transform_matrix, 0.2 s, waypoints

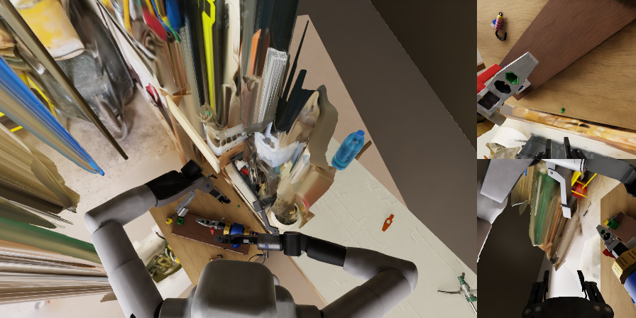R 253 81 183, 3 98 -19, 34 -19 -92, 44. L 440 76 76, -2 -50 -87, 76 55 -33, 20. Camera 37 12 1202, 47 2 -88, 5 -100 1
right matrix: 0.941 0.337 0.032 0.253 0.034 -0.190 0.981 0.081 0.336 -0.922 -0.190 0.183; gripper: 0.044
left matrix: -0.646 0.763 -0.018 0.440 0.668 0.554 -0.497 0.076 -0.369 -0.334 -0.867 0.076; gripper: 0.020

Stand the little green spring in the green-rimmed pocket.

right matrix: 0.941 0.337 0.033 0.253 0.034 -0.192 0.981 0.081 0.337 -0.922 -0.192 0.183
left matrix: -0.572 0.820 -0.008 0.442 0.752 0.521 -0.402 0.058 -0.326 -0.236 -0.915 0.056
